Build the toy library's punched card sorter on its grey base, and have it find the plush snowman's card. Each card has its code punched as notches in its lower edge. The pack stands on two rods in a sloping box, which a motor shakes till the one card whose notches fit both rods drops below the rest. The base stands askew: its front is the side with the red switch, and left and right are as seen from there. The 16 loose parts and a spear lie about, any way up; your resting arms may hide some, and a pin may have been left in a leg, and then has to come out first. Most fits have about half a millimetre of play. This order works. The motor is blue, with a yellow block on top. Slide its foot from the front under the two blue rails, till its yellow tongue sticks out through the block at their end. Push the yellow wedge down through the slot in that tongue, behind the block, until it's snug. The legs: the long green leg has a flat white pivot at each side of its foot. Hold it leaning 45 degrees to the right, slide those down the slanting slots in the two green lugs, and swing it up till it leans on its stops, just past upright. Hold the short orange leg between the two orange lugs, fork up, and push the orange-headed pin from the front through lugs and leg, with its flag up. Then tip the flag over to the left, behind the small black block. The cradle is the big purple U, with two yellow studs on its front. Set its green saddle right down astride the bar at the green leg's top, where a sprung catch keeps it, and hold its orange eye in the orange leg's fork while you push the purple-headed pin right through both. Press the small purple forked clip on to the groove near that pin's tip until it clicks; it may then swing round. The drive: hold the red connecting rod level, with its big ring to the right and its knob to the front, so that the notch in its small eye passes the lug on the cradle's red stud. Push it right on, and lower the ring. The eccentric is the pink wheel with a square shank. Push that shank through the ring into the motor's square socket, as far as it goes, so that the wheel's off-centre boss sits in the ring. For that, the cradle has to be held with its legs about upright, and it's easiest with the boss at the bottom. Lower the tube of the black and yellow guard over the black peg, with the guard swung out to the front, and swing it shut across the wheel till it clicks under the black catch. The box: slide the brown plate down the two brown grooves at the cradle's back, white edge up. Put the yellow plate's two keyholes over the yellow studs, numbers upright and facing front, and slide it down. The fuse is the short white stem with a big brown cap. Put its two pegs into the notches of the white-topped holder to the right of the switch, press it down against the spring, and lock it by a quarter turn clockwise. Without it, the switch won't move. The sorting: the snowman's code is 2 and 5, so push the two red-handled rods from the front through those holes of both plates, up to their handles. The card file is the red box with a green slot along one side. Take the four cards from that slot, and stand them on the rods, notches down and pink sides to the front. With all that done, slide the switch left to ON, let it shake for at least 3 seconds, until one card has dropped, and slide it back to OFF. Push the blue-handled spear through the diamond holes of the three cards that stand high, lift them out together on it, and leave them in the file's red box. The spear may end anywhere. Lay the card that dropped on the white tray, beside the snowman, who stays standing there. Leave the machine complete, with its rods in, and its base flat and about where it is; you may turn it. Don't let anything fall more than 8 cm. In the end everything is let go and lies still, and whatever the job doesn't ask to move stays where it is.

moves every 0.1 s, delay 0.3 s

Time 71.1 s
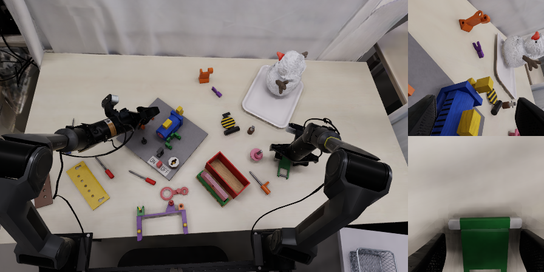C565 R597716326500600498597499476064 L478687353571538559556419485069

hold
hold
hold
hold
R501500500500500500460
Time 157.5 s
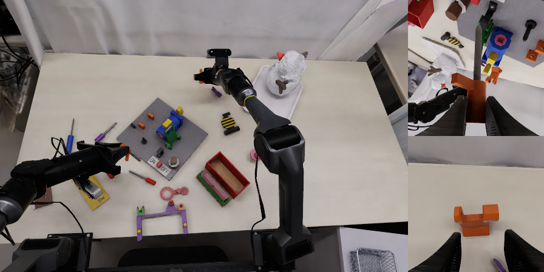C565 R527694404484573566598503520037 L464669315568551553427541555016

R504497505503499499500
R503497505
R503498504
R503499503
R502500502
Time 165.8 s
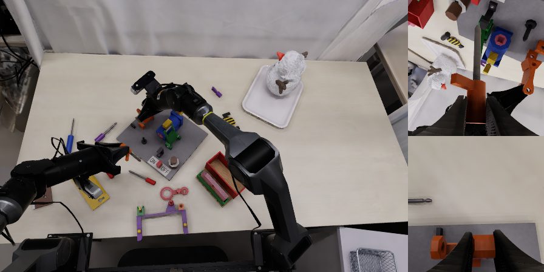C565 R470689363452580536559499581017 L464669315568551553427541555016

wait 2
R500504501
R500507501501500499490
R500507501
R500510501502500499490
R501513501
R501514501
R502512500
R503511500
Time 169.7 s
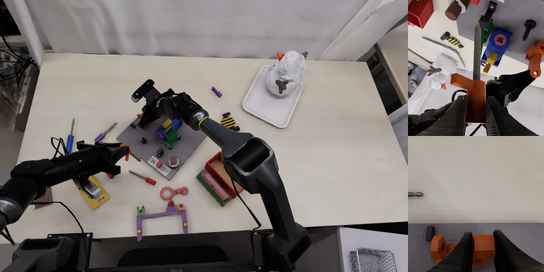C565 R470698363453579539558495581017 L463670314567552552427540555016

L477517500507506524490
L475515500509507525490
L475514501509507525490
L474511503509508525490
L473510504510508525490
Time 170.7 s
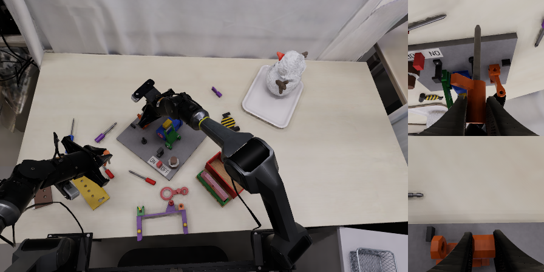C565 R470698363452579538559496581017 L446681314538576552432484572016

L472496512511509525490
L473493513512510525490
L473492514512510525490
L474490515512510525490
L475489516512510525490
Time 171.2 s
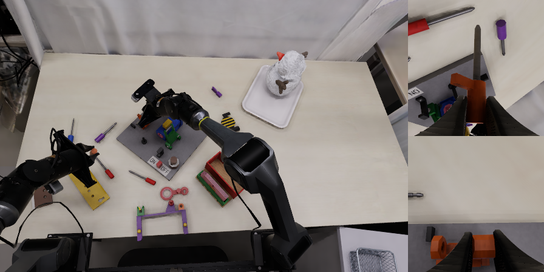C565 R470698363452579538559496581017 L437682316523579557449460576016

L477487518512511525490
L478486518512511524490
L480486519511512524490
L482487519511512524490
L483487520510513524490
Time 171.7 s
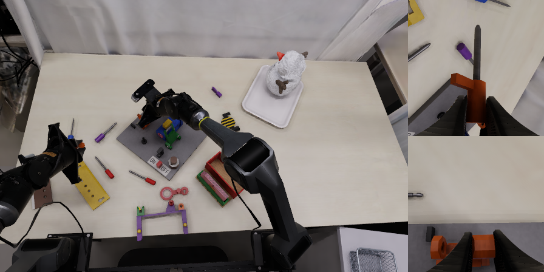C565 R470698363452579538559496581017 L428679321507576564475439575016

L485487520510513524490
L487487521509514524490
L489488522509515524490
L492489522509516523490
L495490522508516523490
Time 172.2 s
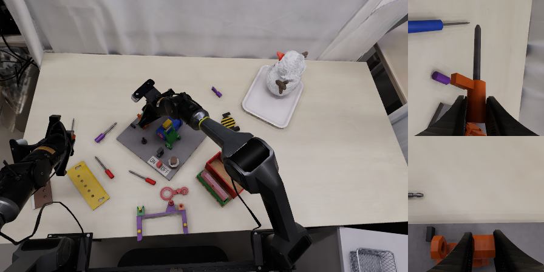C565 R470698363452579538559496581017 L422676327497570571507429570016

L498492522508517522490
L500493522507518522490
L503495522507519521490
L505497522506520521490
L508500521506521519490
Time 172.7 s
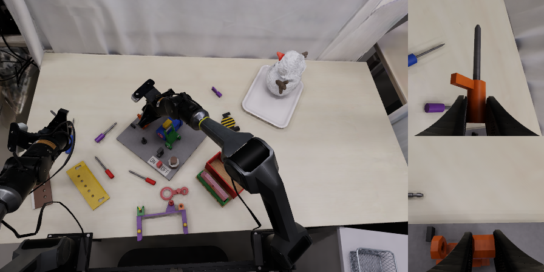C565 R470698363452579538559496581017 L420675334493564576541432561016

L510501520505522519490
L514504518505522517490
L516507517504523516490
L518510515504524514490
L520512513503525514490
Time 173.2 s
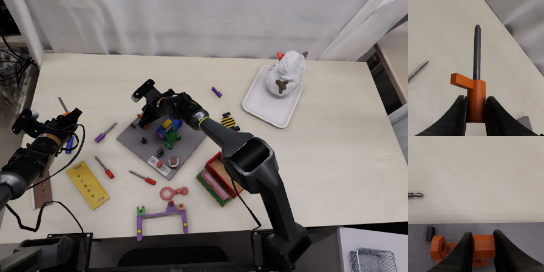C565 R470698363452579538559496581017 L421678341498561579571445544016

L523514510503526512490
L525516507502526511490
L526518504502527509490
L528519501501527508490
L529521497501528506490
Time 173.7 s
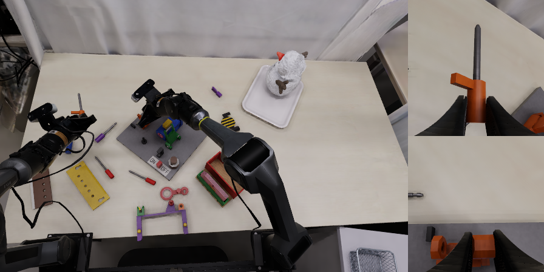C565 R470698363452579538559496581017 L428687345514563576590460516016

L529522494501528505490
L530522490500528503490
L530522487500528501490
L530521483499527499490
L528519481499525499490
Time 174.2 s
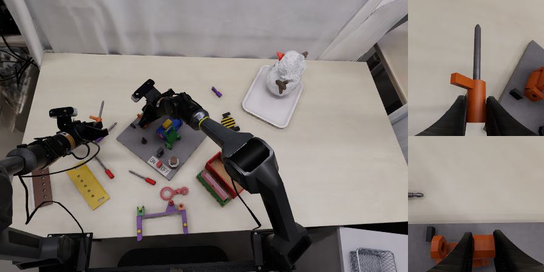C565 R470698363452579538559496581017 L437697343532567567594467488016

L522512484500520498490
L518509486500517498490
L516507487500515497490
L515506487500513497490
L514504488500512497490
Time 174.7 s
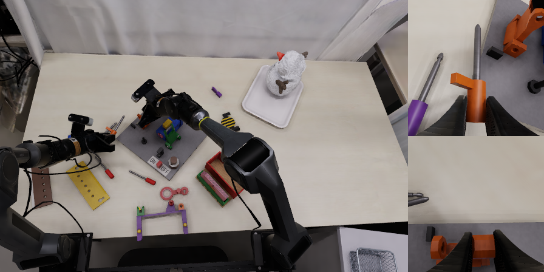C565 R470698363452579538559496581017 L445705337550569553586466463016

L511501491501509497490
L510501492501508497490
L510501492501508497490
L510501491500508497490
L510501491500508497490
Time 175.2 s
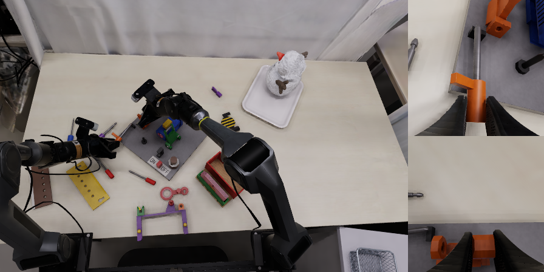C565 R470698363452579538559496581017 L448708333557569546581464454016

L509501492500507497490
L508500493500506498490
L506500494500504498490
L506498496501503498490
L505497497501503498490
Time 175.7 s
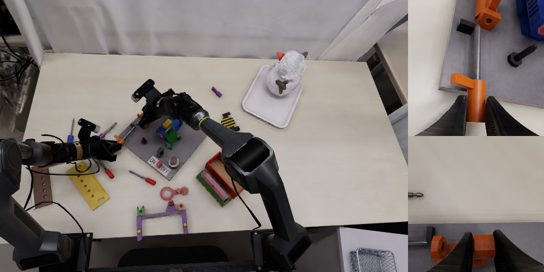C565 R470698363452579538559496581017 L450709331560568541577462449016

L505497497501503498490
L505498497500502498490
L503499497
L502499498
hold
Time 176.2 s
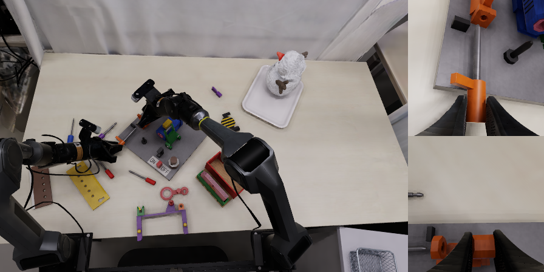C565 R470698363452579538559496581017 L451709331562567541576461448016

hold
hold
hold
R501499500
hold
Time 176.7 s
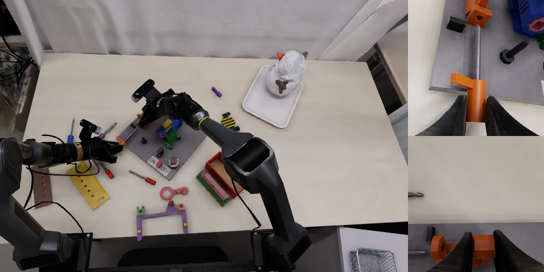C565 R470698363453579538559496581017 L451709331563567540575461447016

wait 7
L502500502499501500490
L505500503
L504500504498501500490
L505500507
L505500508498501500490
L503501507
L500502505
L499503503
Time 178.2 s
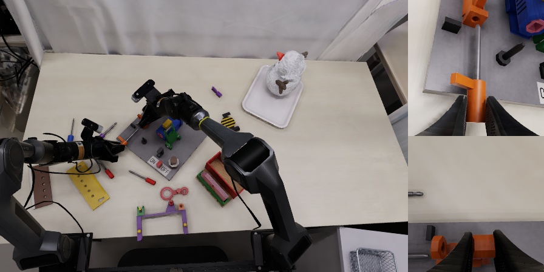C565 R470698363453579538559496581017 L453708332564567538574458448016

L499503503
L499502503
L499502503
L499502503
L499501502
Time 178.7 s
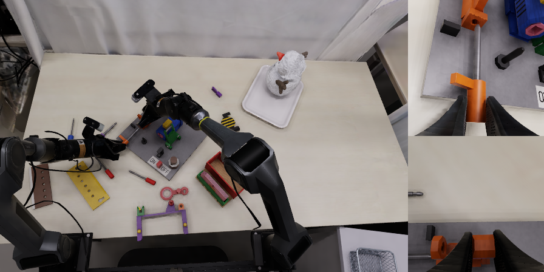C565 R470698363453579538559496581017 L453708332564567537574458448016

L500501501
hold
hold
hold
hold
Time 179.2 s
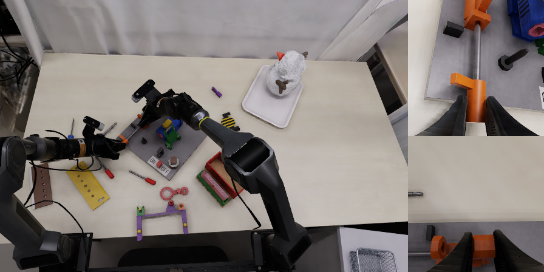C565 R470698363453579538559496581017 L453709332564568537574458448016

L499500501499500498490
L499500502498500497490
L501499503498500497490
L504498502498500497490
L504498503
L504498503
L504498504
L505498505
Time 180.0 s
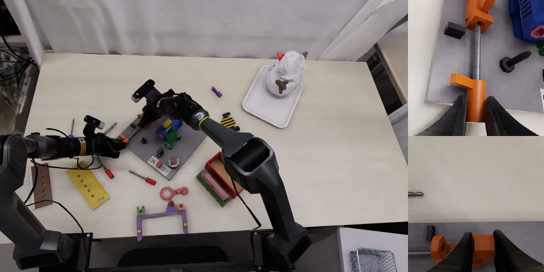C565 R470698363453579538559496581017 L453709334565567536574456449016

L505498506
L505499506
L505499506
L505499506
L505499506
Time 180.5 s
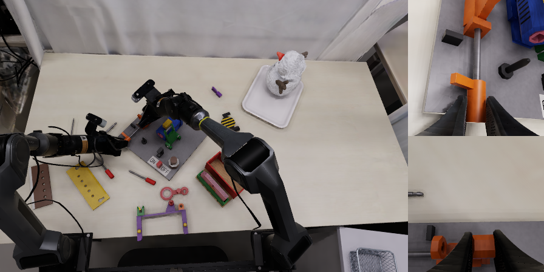C565 R470698363453579538559496581017 L455709335566567535573456448016

L505499507
L505499507
L505499506
L503499504
L502499503
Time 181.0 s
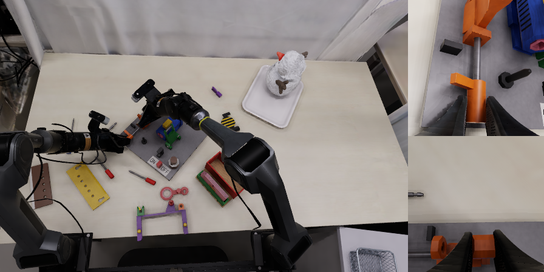C565 R470698363452579538559496581017 L457709338566567535573456448016

L501499502
hold
hold
hold
R498502501497500496490
